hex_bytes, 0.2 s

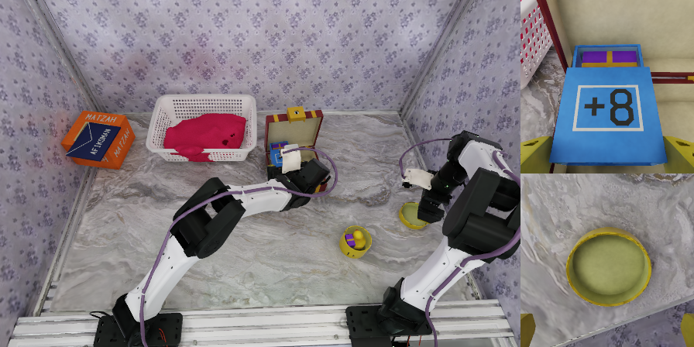R 491 757 433, 0 100 0, 44 0 90, 92. L 93 773 568, -13 47 87, 99 -3 17, 67. Camera 848, 2 82 57, 100 -2 0

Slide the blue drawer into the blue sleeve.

80080080080080080001586580C7BB7F17CB82B663
